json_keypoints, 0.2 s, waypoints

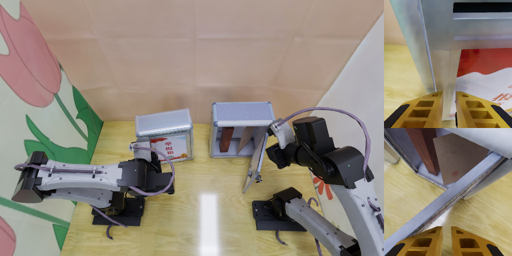R 146 -237 249, 52 30 -80, 51 -86 1, 7. L 165 186 179, 89 10 -44, 12 -99 3, 11. Camera -163 1 873, 53 3 -85, 3 -100 -2
{"right": {"points": [83.3, -272.6, 345.4, 138.8, -225.2, 249.3, 152.5, -248.1, 249.6]}, "left": {"points": [57.6, 173.8, 231.5, 166.6, 170.3, 179.1, 162.8, 200.9, 178.2]}}

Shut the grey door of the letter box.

{"right": {"points": [95.2, -243.7, 346.7, 147.8, -195.1, 249.5, 161.8, -217.6, 249.4]}, "left": {"points": [63.2, 174.7, 230.9, 172.1, 170.8, 178.5, 169.2, 200.8, 178.8]}}
